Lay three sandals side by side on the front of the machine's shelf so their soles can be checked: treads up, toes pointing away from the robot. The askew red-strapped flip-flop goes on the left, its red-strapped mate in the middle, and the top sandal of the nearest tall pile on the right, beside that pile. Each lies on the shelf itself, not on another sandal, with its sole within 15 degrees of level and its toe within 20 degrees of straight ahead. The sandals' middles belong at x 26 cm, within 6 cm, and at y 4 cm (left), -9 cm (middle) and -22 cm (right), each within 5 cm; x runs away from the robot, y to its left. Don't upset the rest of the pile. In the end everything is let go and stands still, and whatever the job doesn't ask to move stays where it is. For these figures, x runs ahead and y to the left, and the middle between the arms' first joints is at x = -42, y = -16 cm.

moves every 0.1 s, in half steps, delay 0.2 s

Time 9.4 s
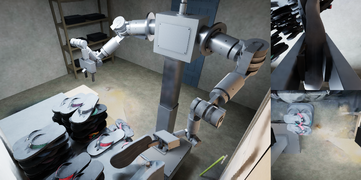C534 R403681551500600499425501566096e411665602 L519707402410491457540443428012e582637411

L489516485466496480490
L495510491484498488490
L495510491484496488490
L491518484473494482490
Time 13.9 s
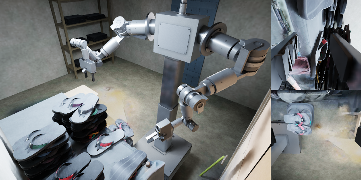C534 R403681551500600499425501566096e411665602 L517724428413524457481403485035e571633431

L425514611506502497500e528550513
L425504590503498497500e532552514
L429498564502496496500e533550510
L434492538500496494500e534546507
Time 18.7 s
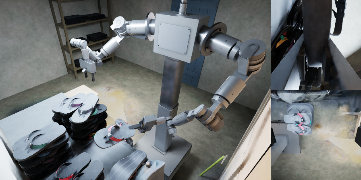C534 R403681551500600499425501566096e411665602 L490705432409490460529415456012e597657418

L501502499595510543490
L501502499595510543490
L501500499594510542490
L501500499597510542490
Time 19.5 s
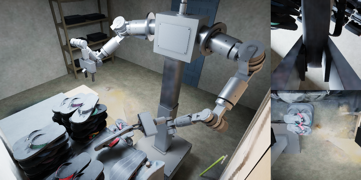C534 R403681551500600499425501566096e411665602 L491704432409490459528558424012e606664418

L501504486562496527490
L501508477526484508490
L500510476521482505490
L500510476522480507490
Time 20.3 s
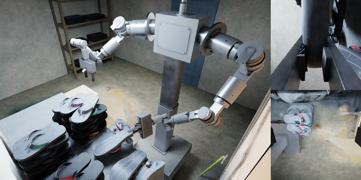C534 R403681551500600499425501566096e411665602 L491708423421495439511597478012e605668431

L494512481522476512490
L494512481522476515490
L491512484515484511490
L488512484507492505490
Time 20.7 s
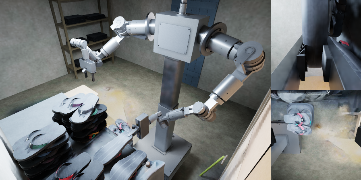C534 R403681551500600499425501566096e411665602 L490711417434499424504600496012e601668443

L496516496503500503525
L502518511503506500525
L505522512501506499511
L504522510501506499500
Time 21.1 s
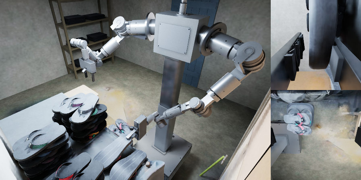C534 R403681551500600499425501566096e411665602 L489714417435501424502600500036e599668450

L502522511503508500500
L502524509503508500500
L502524509501506499500
L502524509501506499500
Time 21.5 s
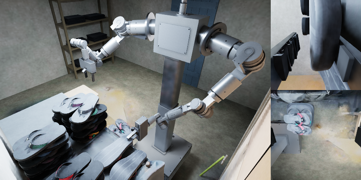C534 R403681551500600499425501566096e411665602 L489719419431502427502600501036e601669450

L502524509501508499500
L501524507501508499500
L509516510
L518508516
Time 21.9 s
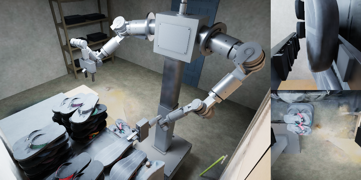C534 R403681551500600499425501566096e411665602 L489724421427504431503600502036e603670450

L512506511
L514506512
L518506516
L511506512
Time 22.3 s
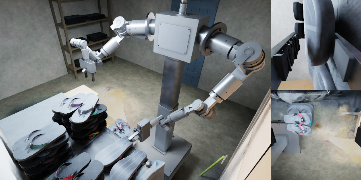C534 R403681551500600499425501566096e411665602 L492725424427504432503600502036e605671450

L511506512
L518506516
L514506512
L512506511
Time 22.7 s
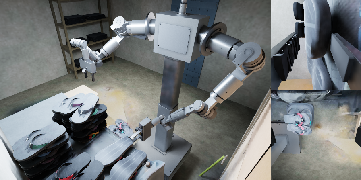C534 R403681551500600499425501566096e411665602 L496726427427504432503600502036e606672450

L518506516
L512506511
L528474526506500495500
L550440547512500489500
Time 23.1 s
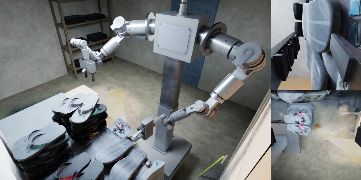C534 R403681551500600499425501566096e411665602 L498728429427504432503600502036e609673447

L557430548513500488540
L557432551513500488540
L531462529509500492536
L507492505503500497520
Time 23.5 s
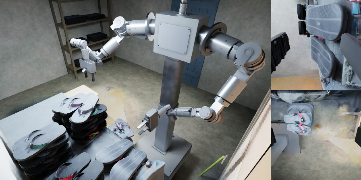C534 R403681551500600499425501566096e411665602 L510713440428516432513599510076e614674436

L500500500500500500506
hold
hold
R503502492499502501500e503502494
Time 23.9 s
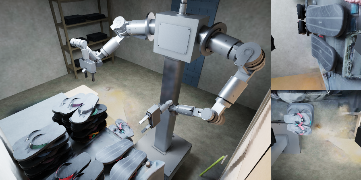C534 R403681551500600499425501566096e412665601 L511713441428518432514598511096e615675434

R513504470498510507500e511504477
R526506439495518512500e522508456
R540502413489522518500e534510437
R552496394483526523500e544508423
R563484379477530526500e550504415
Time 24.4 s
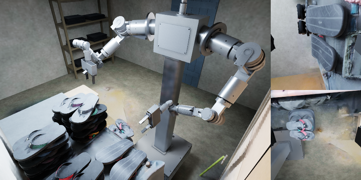C534 R407682539491599495434497575096e416666593 L511713441428518432514598511096e615675434

R573468372469530525500e553498409
R580454371462528524500e557494411
R583442380459526521500e557490417
R581436395458520516500e553486425
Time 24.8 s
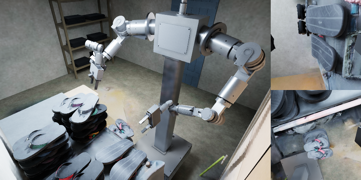C534 R422676512469593478454505589096e426666576 L511713441428518433514598511096e615675434

R574438415463514512500e546486440
R560450441470510508500e534486454
R539468465480506505500e520492474
R515488487493502501500e509496489
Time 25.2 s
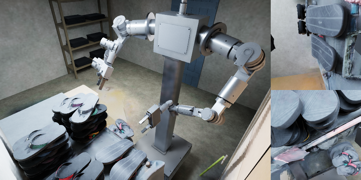C534 R437663494456580459464526590096e435664564 L511713441428518433514598511096e615675434

R503496497
hold
hold
hold
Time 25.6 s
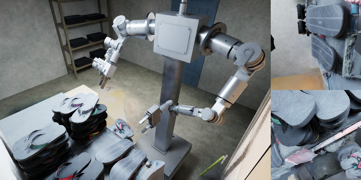C534 R439662492456579457465529589096e438664562 L511713441428518433514598511096e615675434

R499510496487508501460
R499522490474516502460
R500528492472518499472
R500526492470516497484
R499524493469516498494
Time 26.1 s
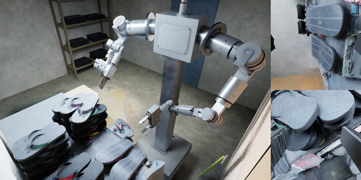C534 R438664490451571449474543586051e440669569 L511713441428518433514598511096e615675434

R499524493469516498500
R499522493469514496500
R497520494471512494500
R496518493469512496500
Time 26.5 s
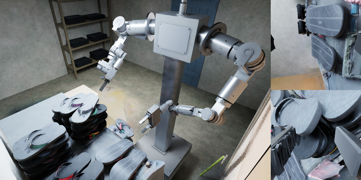C534 R438668487446558439484564575046e443677581 L511713441428518433514598511096e615675434

R498518491468512494500
R498518491468508491500
R496516493468508491500e519522563
R495514494468508491500e524520562
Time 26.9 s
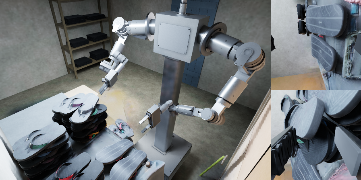C534 R437671485443544430493582557046e445682594 L511713441428518433514598511096e615675434

R496514493468506491500
R493510493468504491500
R495510494468504488500
R493508493470504487500
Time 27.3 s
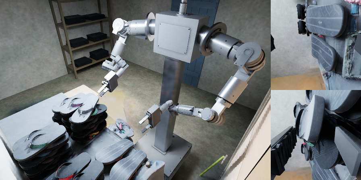C534 R436673482442529424501594535045e448685605 L511713441428518433514598511096e615675434

R492506491472502490500
R486508488485500495500e513504521
R482510486e510502505
R479506486
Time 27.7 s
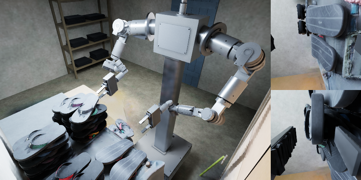C534 R434674480443518420508598516045e448686611 L511713441428518433514598511096e615675434

R480504483
R480504481
R480504481
R480504483
